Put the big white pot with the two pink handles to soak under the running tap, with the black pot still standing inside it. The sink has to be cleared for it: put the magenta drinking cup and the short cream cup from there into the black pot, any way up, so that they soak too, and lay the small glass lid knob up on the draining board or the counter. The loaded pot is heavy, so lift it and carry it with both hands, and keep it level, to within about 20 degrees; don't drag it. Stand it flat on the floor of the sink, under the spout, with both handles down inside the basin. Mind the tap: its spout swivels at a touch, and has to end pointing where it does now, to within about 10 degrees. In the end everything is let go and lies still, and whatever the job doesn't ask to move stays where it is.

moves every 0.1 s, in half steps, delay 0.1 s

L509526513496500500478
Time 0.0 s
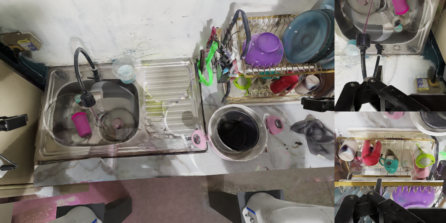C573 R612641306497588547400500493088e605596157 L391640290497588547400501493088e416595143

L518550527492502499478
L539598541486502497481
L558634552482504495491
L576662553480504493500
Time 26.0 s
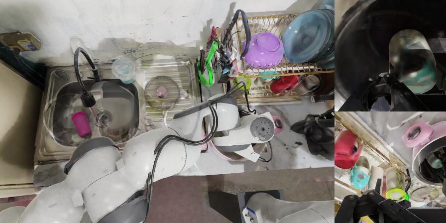C573 R628667309466590527438500422087e632587174 L580722304513596525411500546056e470614246

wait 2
L500500500498500500532
L500500500498500500532
L500500500498500500532
L500502500498500500524
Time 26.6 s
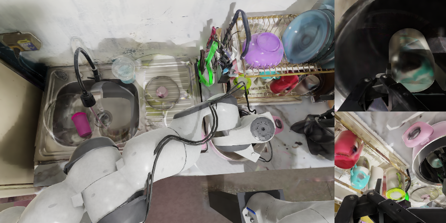C573 R628667309466590527438500422087e632587174 L580722304513596525411500546068e470614246

L496488496498500502515
L491472493498500502507
L489440491
L485416489
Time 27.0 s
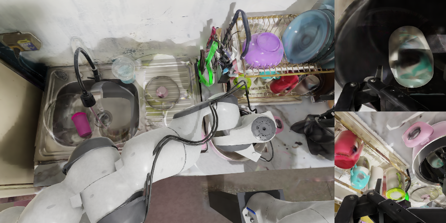C573 R628667309466590527438500422087e632587174 L580719304513596526411500546088e470613245

L467400484496500506500
L449396481495500508500
L411416482491498517500
L379438484490496523500
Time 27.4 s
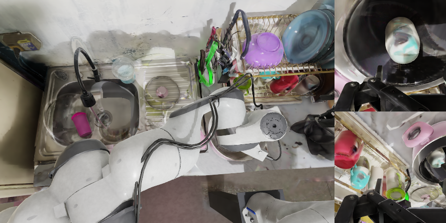C573 R628667309466590527438500422087e632587174 L577704304510596527410497544088e466605243

L345466485488494529500
L326484484486494531500
L314496481484492529500
L312502479482492525500
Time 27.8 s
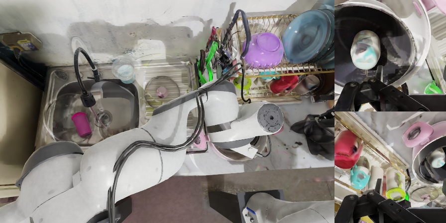C573 R628667309466590527438500422087e632587174 L556698304495597524409486538088e458594240

L310506477481490521500
L310506475479488517500
L309506469479488513500
L311504467477486510500
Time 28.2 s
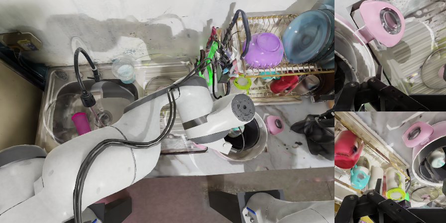C573 R628667309466590527438500422087e632587174 L525699303480597513408477531088e446585236

L313504463476484504500
L315502460476484498500
L319502458476482494500
L323502458477480488500
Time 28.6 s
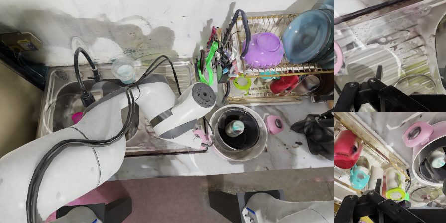C573 R628667309466590527438500422087e632587174 L500701300476597500406476523088e436578231

L329502460479478483500
L333504461481476479500
L335506465480474477500
L338506469482474475500
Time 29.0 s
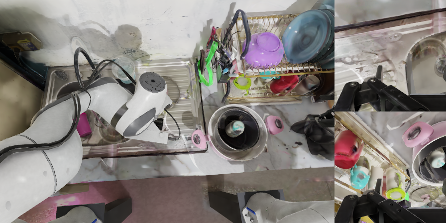C573 R628667309466590527438500422087e632587174 L472702295481597484402483510088e425573223

L340508475484472473500
L344510479486470473500
L345514485488468473500
L347518488490468473500
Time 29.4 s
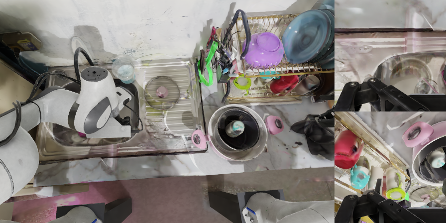C573 R628667309466590527438500422087e632587174 L445704291495596472400493493088e417570217

L347524496490468473500
L346528504490468475500
L349536518490468477500
L350546530489468479500
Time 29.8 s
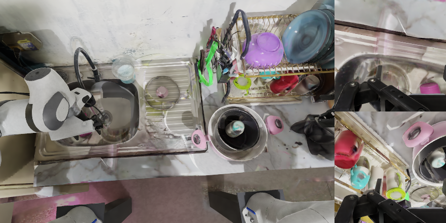C573 R628667309466590527438500422087e632587174 L419707288512594467404503473088e411570218

L357564554487472483500
L361578578485474489500
L379598606484482497500
L394614627482490503500
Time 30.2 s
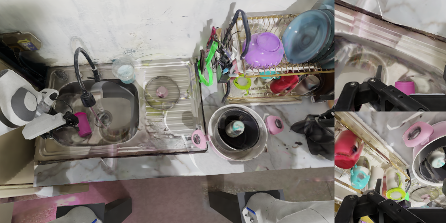C573 R628667309466590527438500422087e632587174 L396714292525591467411507455088e406574229

L420628644480500507500
L438638653479504511500
L457644657479508515500
L471648660479510519500
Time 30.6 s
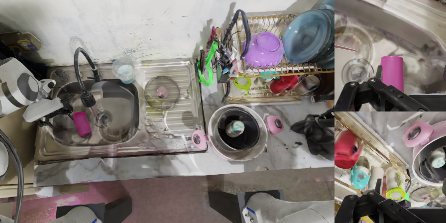C573 R628667309466590527438500422087e632587174 L383729309521590461413499451088e405588254

L484646647482512523500
L489640633482516525500
L496620594485514519500
L498598562489512515500
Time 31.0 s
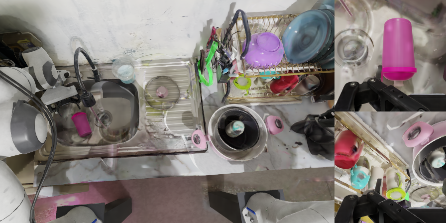C573 R628667309466590527438500422087e632587174 L381749329508588453411484456088e407610273

L496566534493508509500
L495538520494504504500
L495518514
L495510512
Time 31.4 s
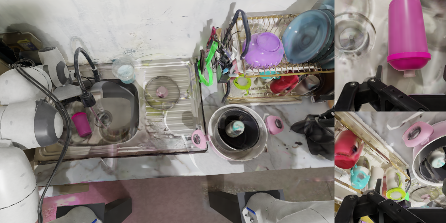C573 R628667309466590527438500422087e632587174 L381756332504587451411480458088e408620278

L495510508
L494512506
L496514504
L498514504
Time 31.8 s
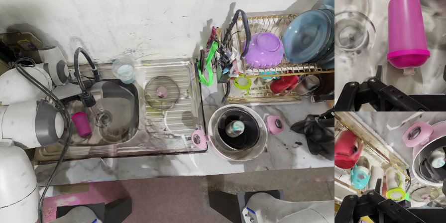C573 R628667309466590527438500422087e632587174 L381755333503586450411479459088e408621279

L500510502
L502504502
L504498502
L504496502
